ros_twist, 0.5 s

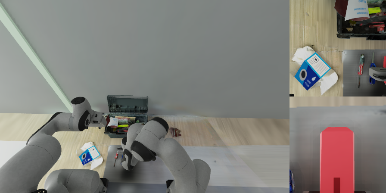R 259 73 39, -2 -1 -100, -1 -100 1, 29. L 322 306 400, -3 0 -100, 0 -100 0, 78. Camera -94 -54 1204, 66 1 -75, 2 -100 1

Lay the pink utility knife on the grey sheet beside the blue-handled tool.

right_twist: {linear: {x: 0.000, y: -0.001, z: -0.023}, angular: {x: 0.00, y: 0.00, z: 0.00}}
right_gripper: {position: 0.025}
left_twist: {linear: {x: 0.000, y: 0.000, z: 0.000}, angular: {x: 0.00, y: 0.00, z: 0.00}}
left_gripper: {position: 0.078}
